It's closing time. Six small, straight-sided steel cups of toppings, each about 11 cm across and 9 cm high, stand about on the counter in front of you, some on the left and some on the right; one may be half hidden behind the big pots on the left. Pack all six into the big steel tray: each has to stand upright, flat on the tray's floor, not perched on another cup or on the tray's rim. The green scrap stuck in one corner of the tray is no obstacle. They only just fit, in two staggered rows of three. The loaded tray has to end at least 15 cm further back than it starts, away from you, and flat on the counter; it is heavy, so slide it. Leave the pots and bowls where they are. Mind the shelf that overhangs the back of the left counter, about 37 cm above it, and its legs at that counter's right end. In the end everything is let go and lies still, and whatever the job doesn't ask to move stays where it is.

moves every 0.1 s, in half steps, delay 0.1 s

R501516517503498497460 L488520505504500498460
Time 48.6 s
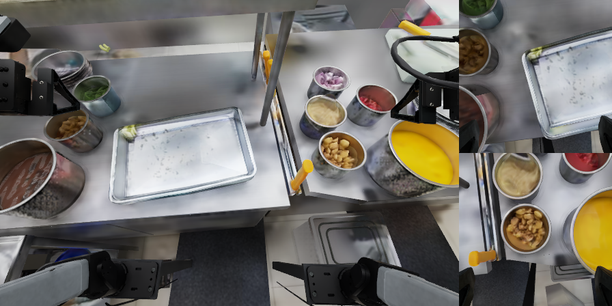C562 R580565305500590543600502495098 L416563310500589545600501498098

R500530534504496495460 L477540512508498496460
R502556562507492495460 L458570522517498496460
R502568585511490496473 L445576535527500499473
R505580606514488496482 L435582552536502501483
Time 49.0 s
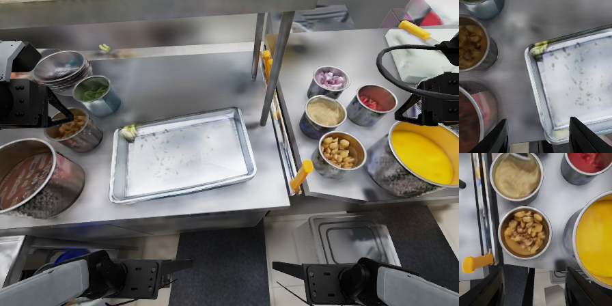C562 R580573310500590543600502497037 L411576310501590544600498503037

R503584620518484497500 L429578571539504504500
R502582628521482497500 L425574589537504505500
R501578629525480498500 L421570600535506508500
R496568622524482499500 L423562607525506508500
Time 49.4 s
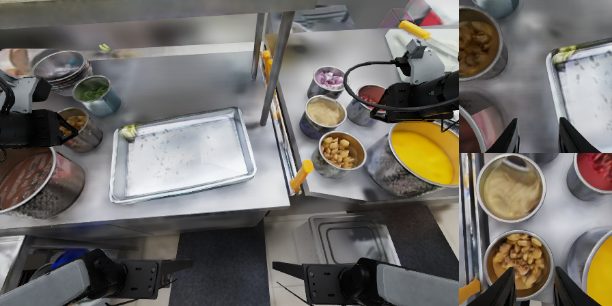C562 R582592327498589546600501503032 L398596319500585553600497506033

R496562614524482499500 L425556604518504507500
R493548601521482500500 L436538595513504506500
R492544587520484501500 L442522584510502506500
R490534570516486500500 L451500574510502506500
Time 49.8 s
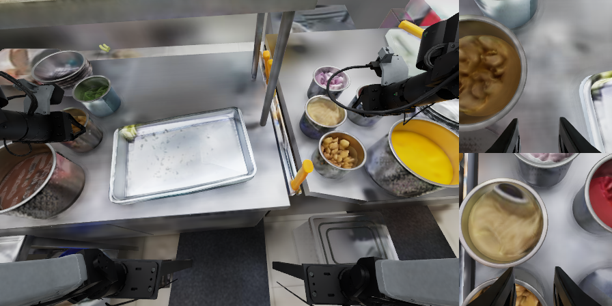C562 R583600340496586551600501508032 L390607330500585553600497506033

R489528556514488502500 L457492563508502506500
R487516537510490501500 L471490541506502505500
R488508524507490501500 L481490523505500504500
R487504512504492501500 L488488511
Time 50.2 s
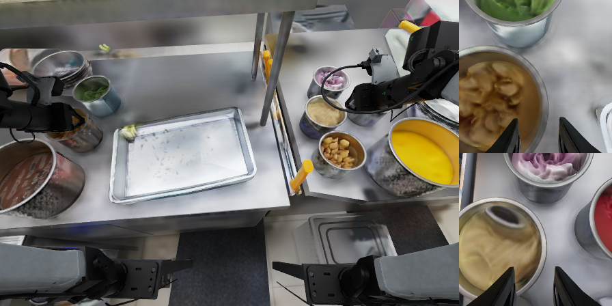C562 R583603346495583555599500510032 L386608337499584554600498505033

R487506510503492503500 L488488508
R486508507502494501500 L488488508
R488508505502494501500 L488488508
R488510505502494501500 L488488508
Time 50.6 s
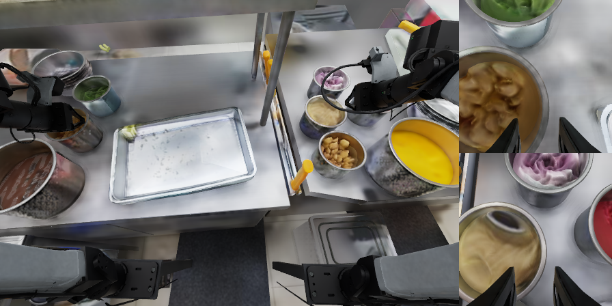C562 R583603346494583556599500511032 L386608337499584554600498505033

R487510502499494502500 L488488508
R487508502499494502500 L491488508
R487508502499494502500 L492492506
R487508502499494502500 L497498503
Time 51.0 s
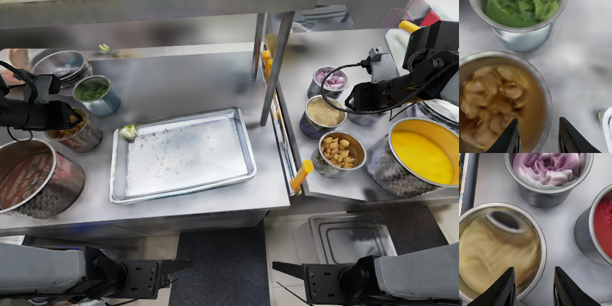C562 R583603346494583556599500511032 L385606337498583556600499506033

R487508502499494502500
R487508502499494502500
R487508502499494502500
R489508504
R493504502
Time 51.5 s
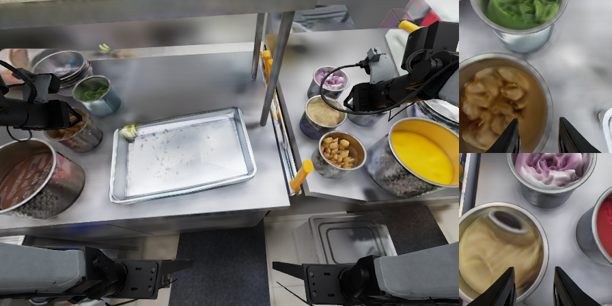C562 R582604347493583556599500512032 L385606338498583556600499506033

R496502502
hold
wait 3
R504516517 L505514512
R511534533 L511530525
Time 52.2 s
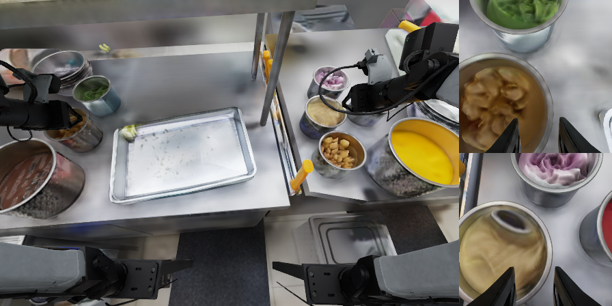C562 R582606347492583555599501513032 L385607338497583556600499505033

R515554541 L512550529
R518560544 L518562525
R516544537508500499500 L518562515
R515536529510502498500 L519560505
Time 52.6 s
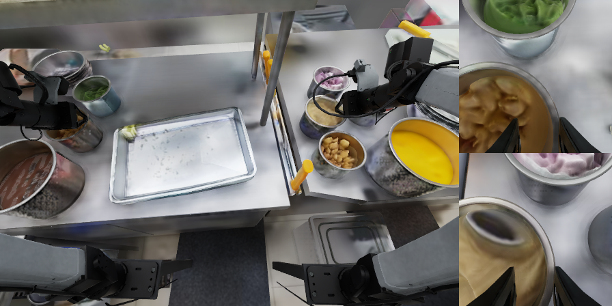C562 R582616352491585553599502514032 L385613342497583556600500505033

R513520516508502499500 L514540502
R511512509506502500500 L513524500
R510502506 L514514499
R509502502 L517514496
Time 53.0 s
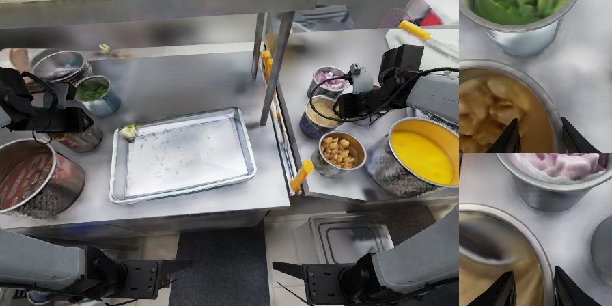C562 R583618354491583556599501514032 L384616343496582557600501505033

R508504499 L518516494
R510504498 L518518491497500495500
R508506496 L518518491497500495500
R507504498 L518518491495500496500
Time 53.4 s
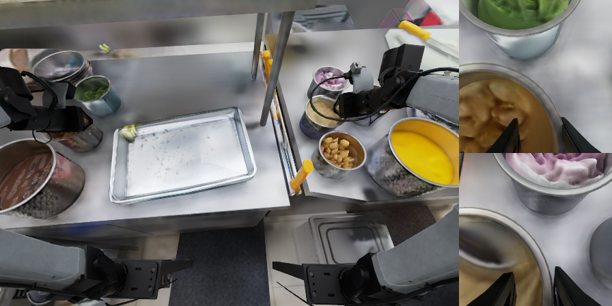C562 R583618354491583556599501514032 L384616343496582557600501505033

R507506498 L519518490494500495500
R508504496 L519518490494500495500
R510504498 L519518490494500495500
R508504496 L519520490494500495500
R508504496 L519518490494500495500
R508504496 L519518490495500493500
R508504496 L515518489495500493500
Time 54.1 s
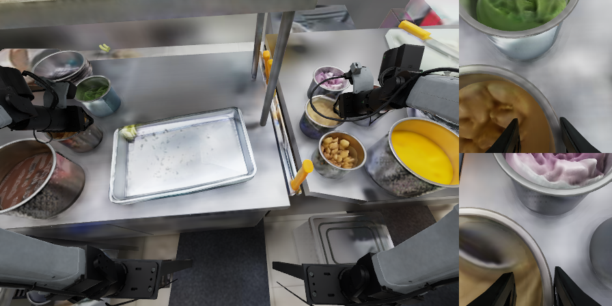C562 R583618354491583556599501514032 L385616343496582557600501505033

R507504498 L515518489494500495500
R507504498 L515516489495500496500
R506502500 L515516489495500496500
R506502500 L515516489495500496500
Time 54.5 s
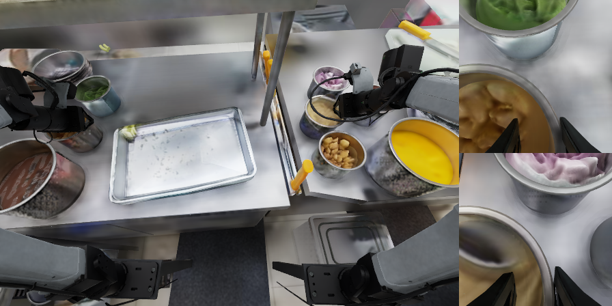C562 R583618354491583556599501514032 L385617343496582557600501505033

R506502500 L513514490497500495500
R506502500 L512514492497500495500
R506502500 L512510495
R506502500 L511506496
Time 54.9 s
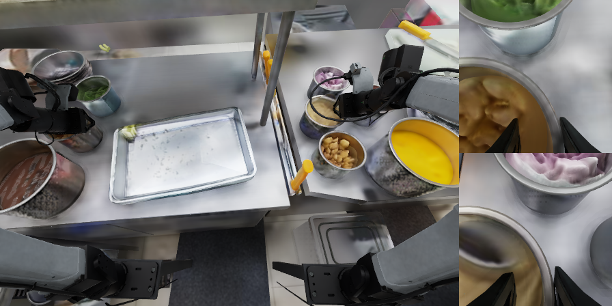C562 R583618354491583556599501514032 L385618342496583556600501505033

R506502500 L511506496
R504502498 L511506496
L511506496
L511506496
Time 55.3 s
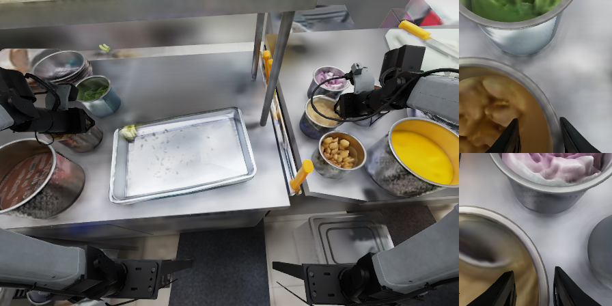C562 R584619354492583556599501514032 L385618342497583556600500505033

L508506496
L507504498
L504502498
L504502498
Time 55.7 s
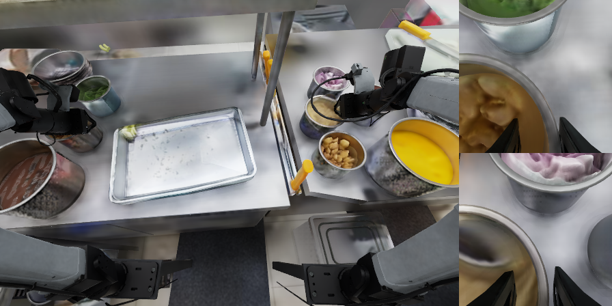C562 R584619354492583556599501514032 L386618342497583556600500505033

R499500502500500500468 L504502498498500499467
R497500500500500500468 L504500498498500499467
R498502499500500500488 L506500500498500499487
R498502499498500499495 L504504495498500499493
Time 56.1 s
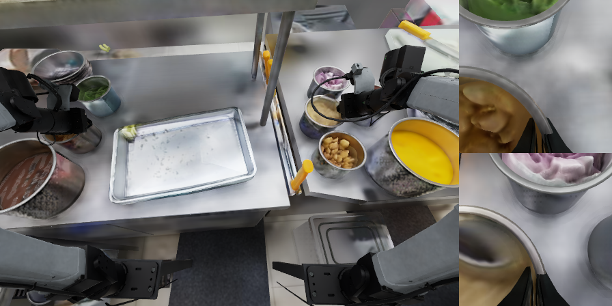C562 R583619354491582556599501514006 L386618342497583556600500506008

R498502499498500499495 L504504495498502499493
R498502499498500499495 L504502495498502499493
R499464507506500500495 L497462510508502499493
R497426516511500499495 L491422524518502500493
R471402510514498502495 L495398525524508499493
R447380507517496501495 L500376528530514502493
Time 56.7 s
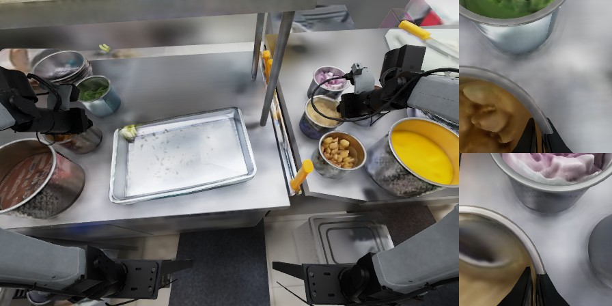C562 R583617353491583555599502514006 L388617342502584555600495505008

R412374486520490501495 L509370518532526506493
R385374469518486500495 L517366504531536510493
R375388450517486501495 L533366486529546512493
R376414432509488502495 L543368474527552512493
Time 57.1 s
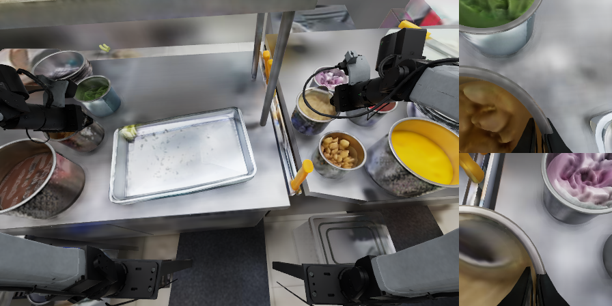C562 R567604350486579559597500523006 L392611340510582556599492494008

R380436428504490501495 L554372464524552512493
R381442431504490501495 L560372457524550512493
R377444441506494502495 L570380451525544511493
R372444450507496504495 L579388449524540509493
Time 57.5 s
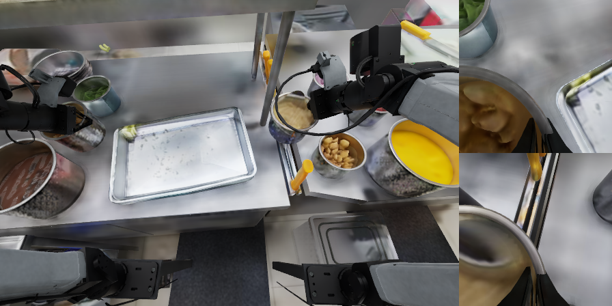C562 R546599338480580556594500534006 L401602331522582553596491474008

R369448463509500502495 L591406451525534508493
R369454473509504502495 L605428450522530505493
R368452486510508503495 L611450449519526503493
R367448500513510506495 L604458454517520501493
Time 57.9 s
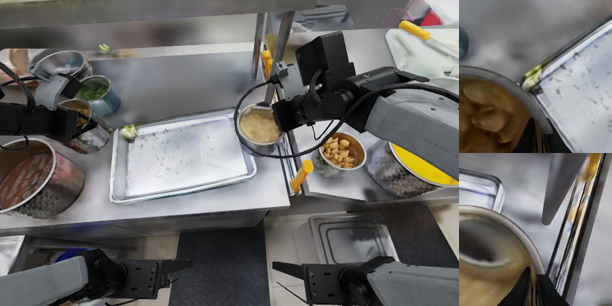C562 R522598330476582553591500542006 L416595321528580552592494460008

R372454510512512507495 L588460467519514503493
R379462510510514506495 L576462475520508504493
R397464510509514505495 L560466482519504505493
R410466510509514505495 L550470487519500505493
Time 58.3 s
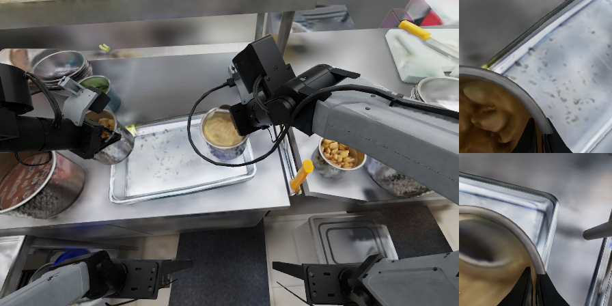C562 R498598329476581553590499543006 L433596312534581548587492452008

R435468508508514506495 L536472494518498507493
R448468509506512505495 L527472499518498507493
R471466510506512505495 L509466511520496507493
R484462513509510505495 L499462520522496505493
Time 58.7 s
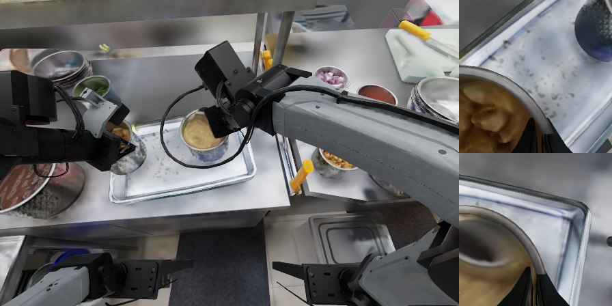C562 R491599329477582552591499541006 L438598308533583545587492452008

R494460510510508506495 L493458523525496505493
R495460512510508506495 L494456526525498505493
R494460510510506506495 L495456525526500503493
R494460510510506506495 L497454526526502503493
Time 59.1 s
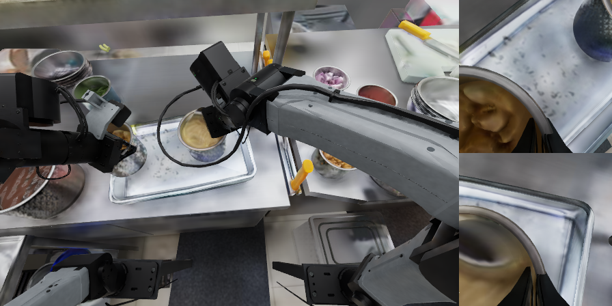C562 R491599329478583552592499540006 L438598308531583546588492453008

R494460510510506506495 L497454526526502503493
R494458510510506506495 L497454526526502503493
R494460510510506506495 L497454526526502503493
R493458512510506506495 L497454526526502503493
R493458512510506506495 L496458523523502504493
R493458512510506506495 L497466519519502503493
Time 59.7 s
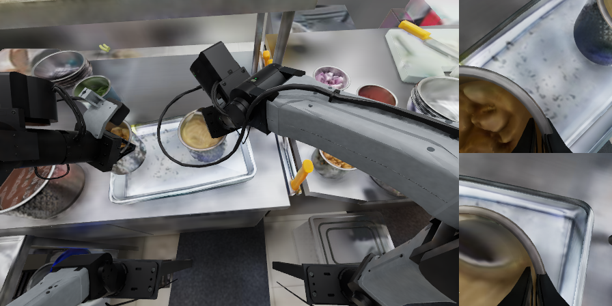C562 R491600329478583552592499540006 L438595309531580551588496453008

R493458512512506507495 L497478516512502502493
R491458514512506507495 L498484512509502502493
R491458514512506507495 L498484512507502501493
R490458512512506507495 L499484510506502502493
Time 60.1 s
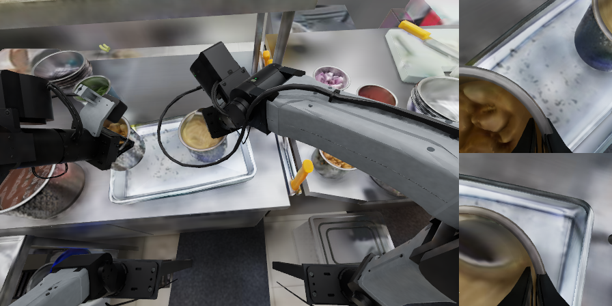C562 R491600329478583552592499540006 L438594310531580552588497453008

R490458512512506507495 L499484510506502502493
R490458512512506507495 L499484510506502502493
R490458512512506507495 L497484510507502501493
R490458512512506507495 L498484512506502502493
R491460511510504506495 L499484510506502502493
R492466509509502508495 L499484510507502501493
R498476506506502505495 L497486510506502502493
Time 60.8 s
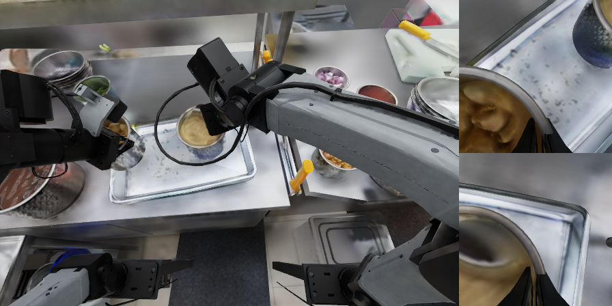C562 R490597330478581555592499538006 L438594310531580552588497453008

R500482503 L498486509506502502493
R500482503 L499486510506502502493
R484488491502500501495 L512494502502502504493
R467494480499500502495 L521504494498500506493
R453500468496500499495 L532512487494500508493
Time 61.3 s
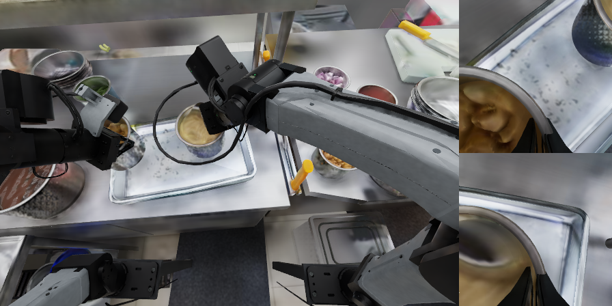C562 R487595328477580555592500538006 L440595309530581551587499451008

R449514465491500498495 L531522482489498507493
R456530463490502494495 L518536481489494507493
R464536465488504493495 L509550484489492507493
R476544472490504494495 L497556476490492505493
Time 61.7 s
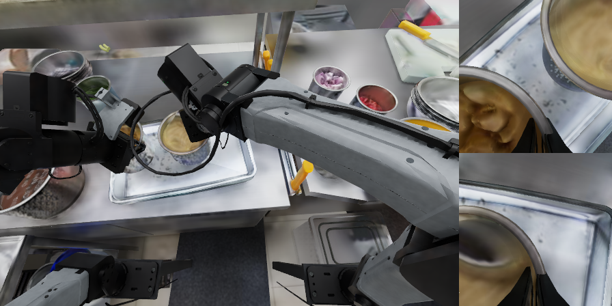C562 R479597323477582552592500540006 L445598307529583547586499449008

R484548481494504495495 L491552474495492503493
R490550478495504496495 L487538466500494500493
R489554470498504496495 L488526458503494500493
R484556457 L486524454
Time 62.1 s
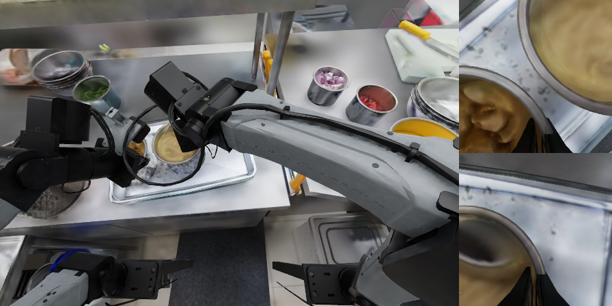C562 R475603318479584550592500539006 L444605300528584547587499450008

R479554451 L487526453
R483548462 L488536461
R491548477 L489542467493496502493
R501538493 L488538477492496504493
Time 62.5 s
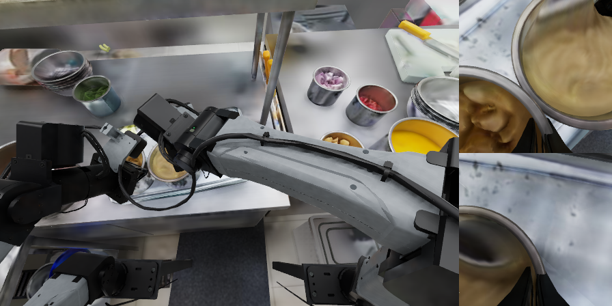C562 R472608312478584550592500539006 L444607296530582549586499450008

R507530495 L488528487492496504493
R505522497 L486520491493494505493
R505520497 L487518494493494505493
R507520498 L487518494493494505493
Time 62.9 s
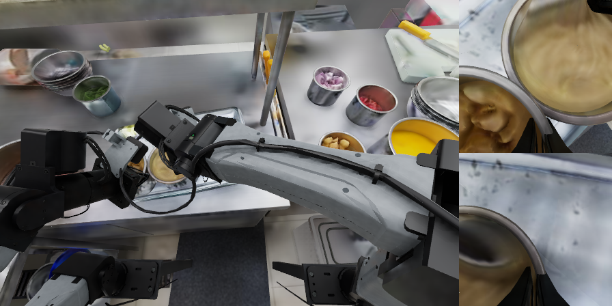C562 R472609312478583551592501538006 L444608295530582548586498449008

R507520498 L487518494493494505493
R508522496 L487518494493494505493
R508520496 L487518494493494505493
R507518498 L487518494493494505493
R508518496 L487518494493494505493
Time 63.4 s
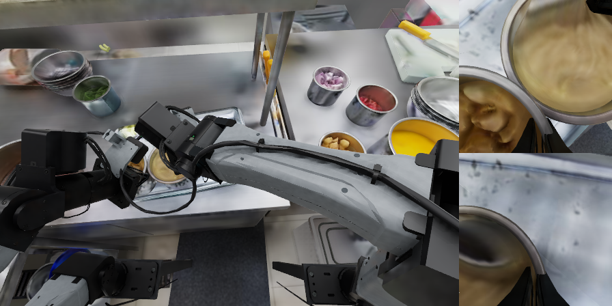C562 R472610312478583551592501538006 L444609295530582548586498449008

R508518496 L487516494493494505493
R508518496 L488514493493496505493
R508518496 L488512493493496505493
R508518496 L488512493493496505493
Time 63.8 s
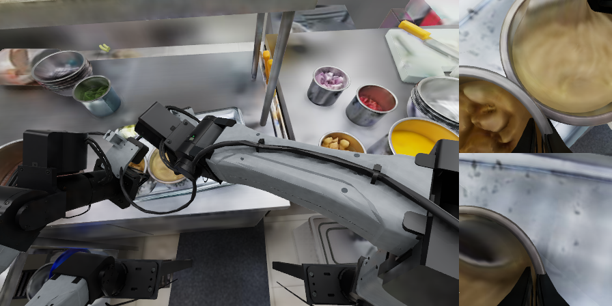C562 R471610312478583551593501538006 L444609295530582548586498449008

R508516496497500495495 L488512493493496505493
R510516495497500495495 L488512493493496505493
R510516495498500493495 L488512493493496505493
R510516495498500493495 L488512493493496505493
